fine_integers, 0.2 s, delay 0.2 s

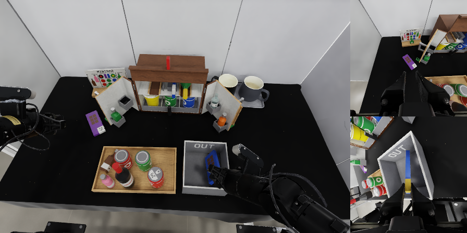R 180 -169 102, 42 35 -84, -31 -81 -50, 12. L 296 297 222, 68 -2 -73, -3 -100 0, 23. Camera 21 -49 638, 57 1 -82, 2 -100 0
17958,-16881,10229,-25777,5767,-4735,1185,29574,29697,22235,29157,-457,11476,2292

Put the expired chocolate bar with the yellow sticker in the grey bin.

18474,-16606,8693,-25784,5852,-4628,506,29561,29691,22213,29166,-460,11466,2394
